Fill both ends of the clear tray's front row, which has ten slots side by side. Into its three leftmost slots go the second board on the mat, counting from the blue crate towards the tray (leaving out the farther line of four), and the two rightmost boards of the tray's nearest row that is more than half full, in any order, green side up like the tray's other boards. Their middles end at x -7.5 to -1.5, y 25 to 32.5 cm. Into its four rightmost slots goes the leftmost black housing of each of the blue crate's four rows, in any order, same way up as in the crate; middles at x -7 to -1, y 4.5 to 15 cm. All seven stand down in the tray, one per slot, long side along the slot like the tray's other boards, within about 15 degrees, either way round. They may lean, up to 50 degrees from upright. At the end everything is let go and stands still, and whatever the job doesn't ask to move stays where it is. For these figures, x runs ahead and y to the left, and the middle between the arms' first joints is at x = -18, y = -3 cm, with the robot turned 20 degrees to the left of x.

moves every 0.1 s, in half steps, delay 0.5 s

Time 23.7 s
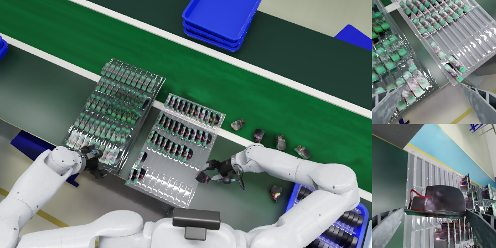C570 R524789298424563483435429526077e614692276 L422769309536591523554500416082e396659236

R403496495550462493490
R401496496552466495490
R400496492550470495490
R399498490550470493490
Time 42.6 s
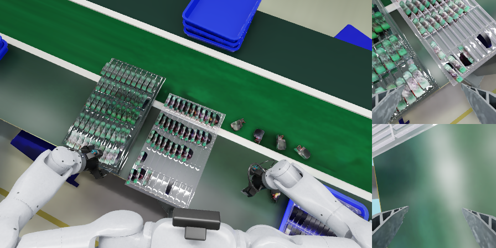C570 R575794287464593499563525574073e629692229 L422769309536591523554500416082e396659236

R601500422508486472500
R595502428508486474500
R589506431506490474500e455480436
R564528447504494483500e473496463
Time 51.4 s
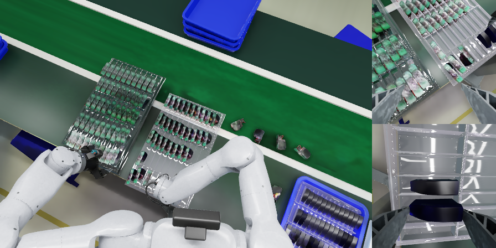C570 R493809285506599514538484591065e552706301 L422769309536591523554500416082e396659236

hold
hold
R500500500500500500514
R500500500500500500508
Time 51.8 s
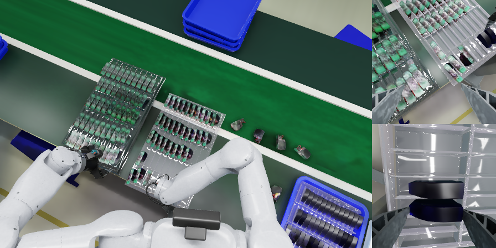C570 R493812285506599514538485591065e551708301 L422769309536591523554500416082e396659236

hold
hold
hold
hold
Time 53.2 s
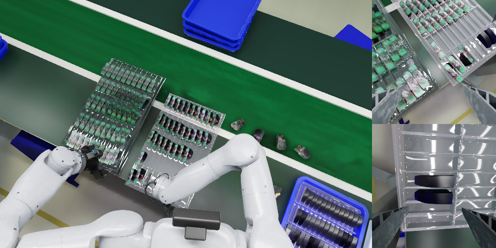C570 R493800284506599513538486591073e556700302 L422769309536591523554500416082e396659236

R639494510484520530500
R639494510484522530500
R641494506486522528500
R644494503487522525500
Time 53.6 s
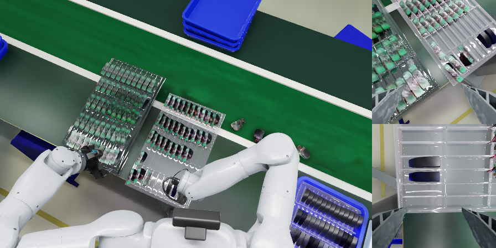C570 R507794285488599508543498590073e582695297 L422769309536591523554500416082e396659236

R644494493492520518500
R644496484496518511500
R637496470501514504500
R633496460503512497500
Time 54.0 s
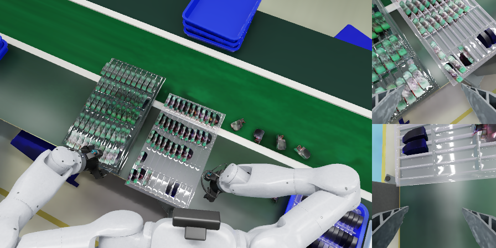C570 R529793285467595499546517587073e616690274 L422769309536591523554500416082e396659236

R619496447508510488500
R617500435510506479500
R601500418508502474500
R597502413509498467500
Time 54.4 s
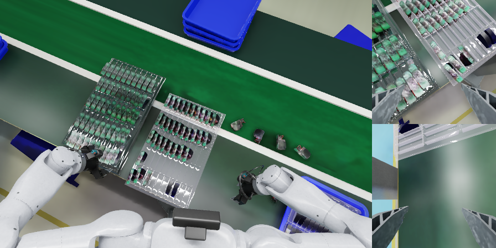C570 R558793280455589494549531581073e629691236 L422769309536591523554500416082e396659236

R590500406511496467500
R590500406511498465500
R584502409511500467500
R579504415510498469500
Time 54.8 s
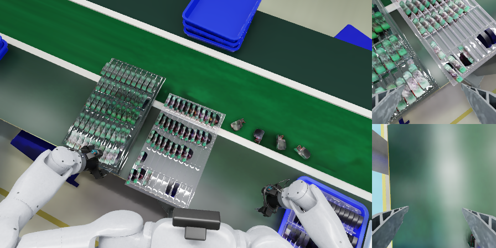C570 R587793268467594500553519583073e621698200 L422769309536591523554500416082e396659236

R559526434505500476500
R538548451502500483500
R519550473503500493500
R506544488
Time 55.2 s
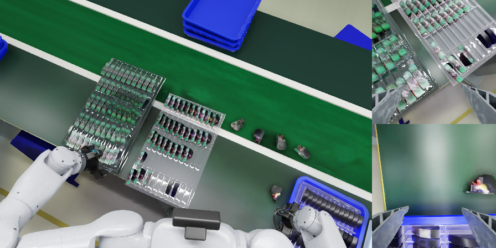C570 R607793251491599509551497586073e608690181 L422769309536591523554500416082e396659236

R502524502
R501508504
hold
hold
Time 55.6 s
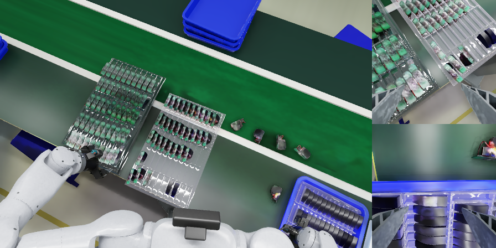C570 R618800240507599513547485587073e600685174 L422769309536591523554500416082e396659236

hold
R502512502
R502522500
R500522500
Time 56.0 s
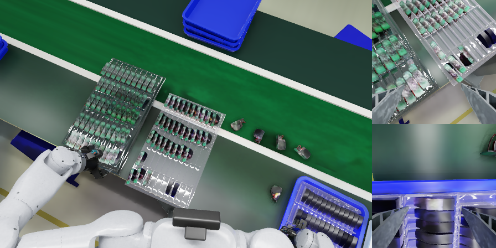C570 R618804239507599514548485586073e601688175 L422769309536591523554500416082e396659236

R500520502
R500518502
R500516502
R500514502
R502514502
R502508502
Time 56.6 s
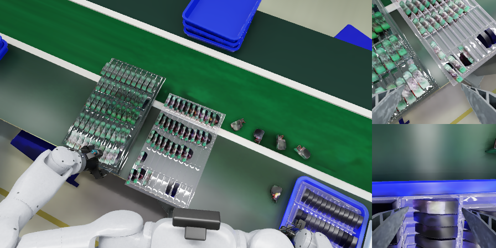C570 R618808239507599514548485586073e602690176 L422769309536591523554500416082e396659236

hold
hold
hold
hold
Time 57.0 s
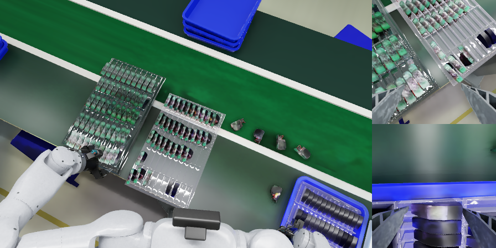C570 R618811239507599514548485586073e603692177 L422769309536591523554500416082e396659236

R500500500500500498477
R500500500500500498477
R496500501500500500486
R498500500500500500486
R498500500500500500486
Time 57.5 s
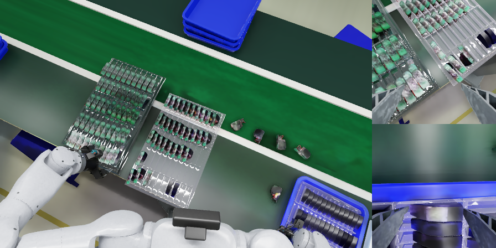C570 R619812239507599514548485586073e604692177 L422769309536591523554500416082e396659236

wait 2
R498484500
R498468500
R500448500
R502436498
R500428500500500500490
R498426500498502502490
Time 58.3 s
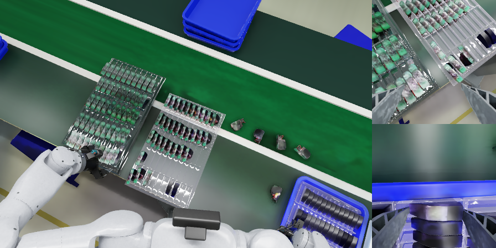C570 R619811239508599513548484586065e603692177 L422769309536591523554500416082e396659236

R480444519494504512490
R466462538492506518490
R445480568490506527490
R432490583487508532490
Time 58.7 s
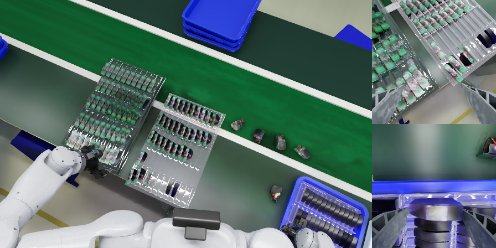C570 R618800240507599514547485587065e601687175 L422769309536591523554500416082e396659236

R428494592487506534490
R427494594489506535490
R424496591489506535490
R421496587487506534490
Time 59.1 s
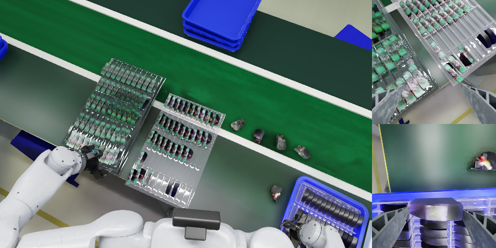C570 R613791243498600510552493585065e600684174 L422769309536591523554500416082e396659236

R410496582490504527490
R401498579494502520490
R387500564496496511490
R385502554500492500490
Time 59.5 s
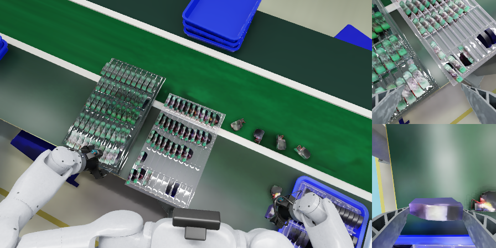C570 R596789259472596501557516580065e615693189 L422769309536591523554500416082e396659236

R376502534504488489490
R375504518506484482490
R374506495507480476490
R377508489510478471490
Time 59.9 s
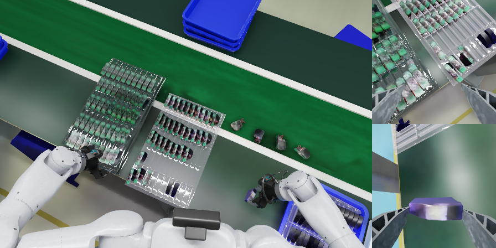C570 R573789278450587496556536574065e626696216 L422769309536591523554500416082e396659236

R374508479511476469490
R374508477513476466490
R372508475513474466490
R368506476513474468490
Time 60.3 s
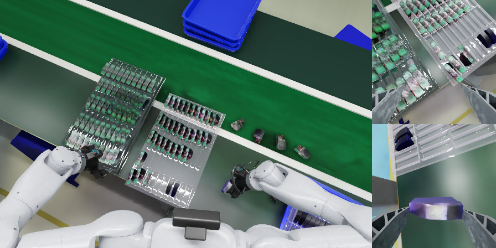C570 R551789286455589498557530577065e628688244 L422769309536591523554500416082e396659236

R377510482514478472490
R388514486513480475490
R419536487508486482490
R441556491506490490490
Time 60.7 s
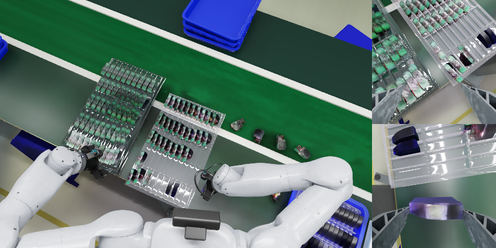C570 R529790286479598504554508584065e611690280 L422769309536591523554500416082e396659236

R474556494503496495490
R488546494
R499526496
R499510496
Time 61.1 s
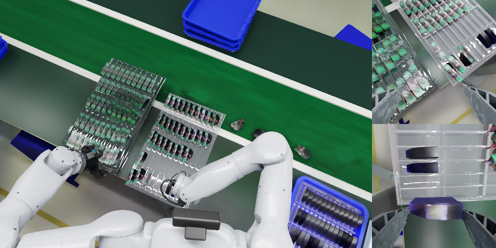C570 R505794283503599512542488590065e571696302 L422769309536591523554500416082e396659236

hold
hold
hold
R500512500
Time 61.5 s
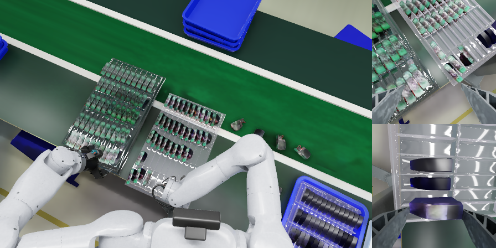C570 R500803282505599515538484591065e560703302 L422769309536591523554500416082e396659236

R502522500500500498490
R503524497
R500522498
R500520498
R500520498
R500518498
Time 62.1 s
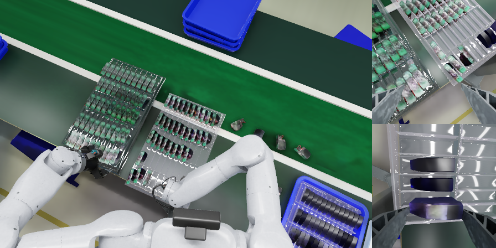C570 R500805282506599515539484591065e560704302 L422769309536591523554500416082e396659236

R500516498
R500508498
hold
hold
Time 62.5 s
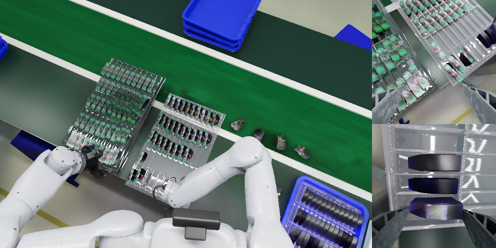C570 R500809282506599515538484591065e559707301 L422769309536591523554500416082e396659236

hold
R500500500500500500514
R500500500500500500508
hold
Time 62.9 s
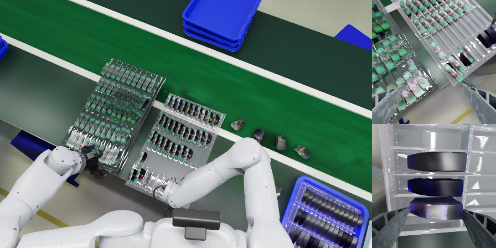C570 R500812282506599515538484591065e558709301 L422769309536591523554500416082e396659236

hold
hold
hold
R500484500
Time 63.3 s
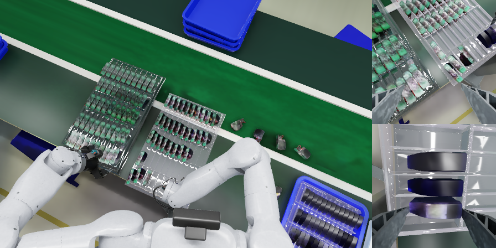C570 R500812282506599515538484591070e558709301 L422769309536591523554500416082e396659236

R500466500
R499438504
R499420506
R513428503496500511500
R531444499494502520500
R565466490486506530500
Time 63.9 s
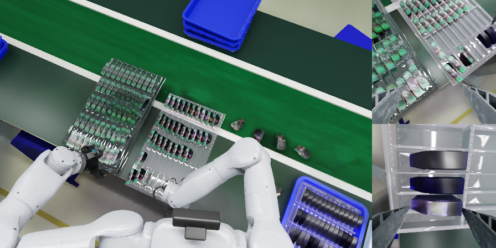C570 R500811281507599514538484591073e558708301 L422769309536591523554500416082e396659236

R584480481481508541500
R609488476475512543500
R615488474473514543500
R618488478473516543500
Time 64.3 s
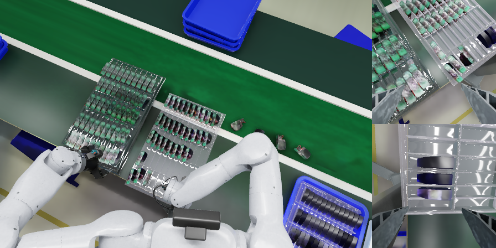C570 R500798280503599512538487592073e563700303 L422769309536591523554500416082e396659236

R616488478473516545500
R625488472475516544500e593482283
R635488464477516542500e561502275
R643492452482516531500e526530257
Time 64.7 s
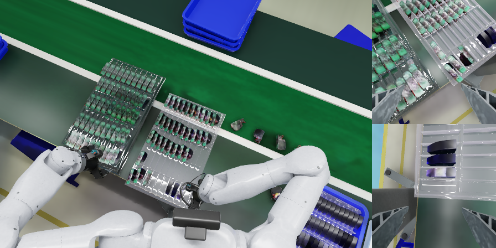C570 R516792275471596497538515591073e603695285 L422769309536591523554500416082e396659236

R644496445490516521500e490550261
R631500442498518502500e457544280
R620502440508514488500
R604502432513510475500
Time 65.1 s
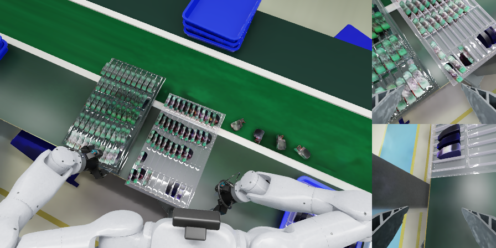C570 R533790269447583483534539586073e626690255 L422769309536591523554500416082e396659236

R598506425515508464500
R585504422518506459500
R581504422519504455500
R577504421520504452500
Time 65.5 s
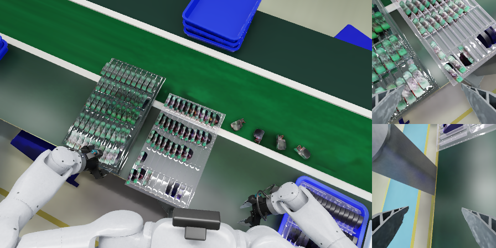C570 R562789256436574479531550581073e626697211 L422769309536591523554500416082e396659236

R577504421520504452500
R571504423519504455500
R565508424517504457500
R546528441511506469500
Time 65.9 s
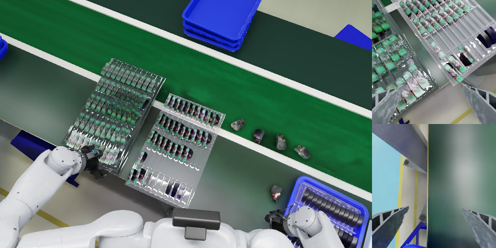C570 R585791241460591492544527586073e608689182 L422769309536591523554500416082e396659236

R529548457508506480500
R514552480504502491500
R505546493
R503526505
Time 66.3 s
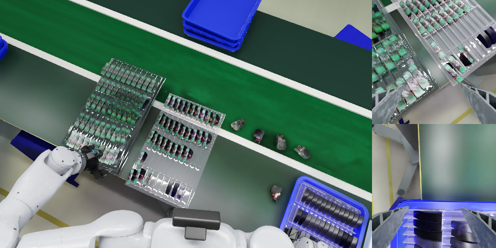C570 R602793227494599508547495588073e589677169 L422769309536591523554500416082e396659236

R501508506
hold
hold
hold
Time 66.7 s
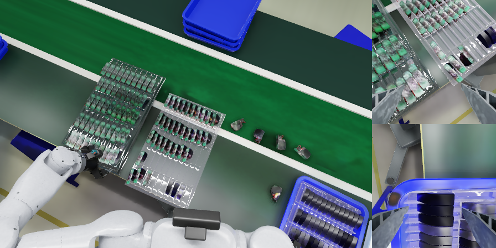C570 R607801219507599512548486587073e582677165 L422769309536591523554500416082e396659236

R501512504
R499522506
R499524506
R501520506
R500518502
R500516502
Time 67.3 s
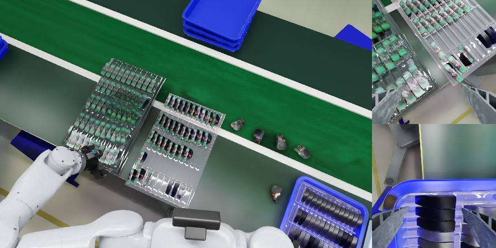C570 R608804219507599513548485587073e583681166 L422769309536591523554500416082e396659236

R500514502
R500514502
R500508502
hold
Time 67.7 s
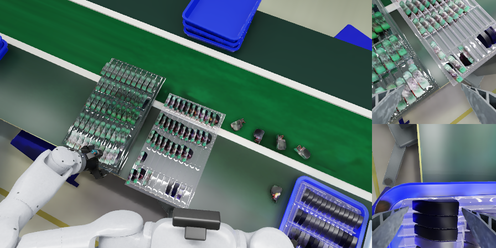C570 R608808220507599513548485587073e585684166 L422769309536591523554500416082e396659236

hold
hold
R500500500502500500478
R500500498502500500478
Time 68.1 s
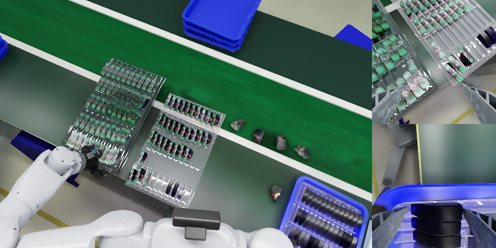C570 R608811220507599513547485587073e586686166 L422769309536591523554500416082e396659236

R500500498500500500486
R500500498500500500486
R500500498500500500486
hold
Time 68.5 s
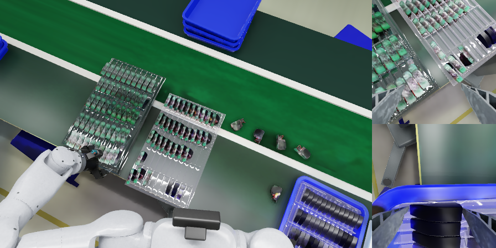C570 R608811220507599513547485587069e586687166 L422769309536591523554500416082e396659236

hold
R500484500
R500466500
R502444502
R502430500
R499424504498500500490
R494424510497502503490
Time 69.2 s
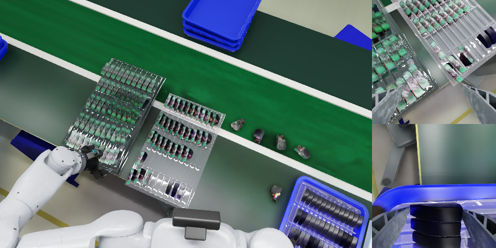C570 R608811220507599514547485587065e586686166 L422769309536591523554500416082e396659236

R479446542495502513490
R466468569493504524490
R456484604495502532490
R449492620496502536490
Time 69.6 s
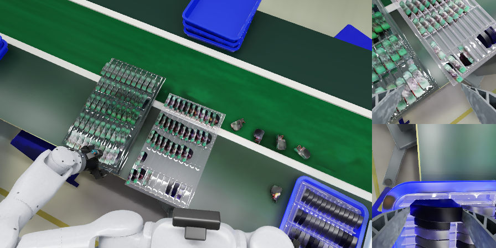C570 R607799221507599514548485587065e583678166 L422769309536591523554500416082e396659236

R449496628496502536490
R449496628494502536490
R440494628494500536490
R436494625495500534490
